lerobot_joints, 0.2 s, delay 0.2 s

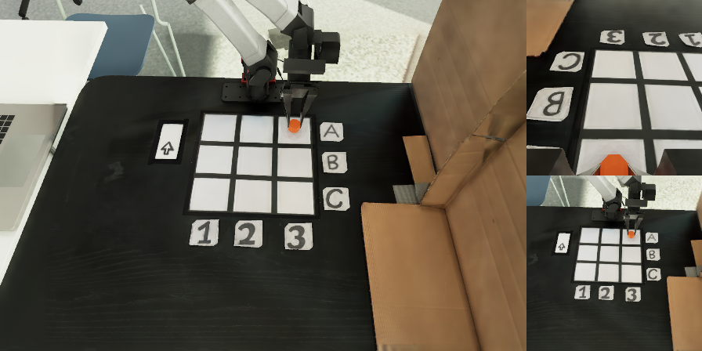R joints 86 55 18 -50 57 83, 126 99 28, 84 -2 -54, 0 -100 3, 26. Camera 679 21 699, -51 0 -86, -2 100 1
{"j1.pos": 86.2, "j2.pos": 54.8, "j3.pos": 18.0, "j4.pos": -49.7, "j5.pos": 57.4, "j6.pos": 83.3, "grip.pos": 34}

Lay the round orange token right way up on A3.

{"j1.pos": 86.9, "j2.pos": 55.4, "j3.pos": 17.8, "j4.pos": -48.9, "j5.pos": 59.0, "j6.pos": 85.2, "grip.pos": 0}
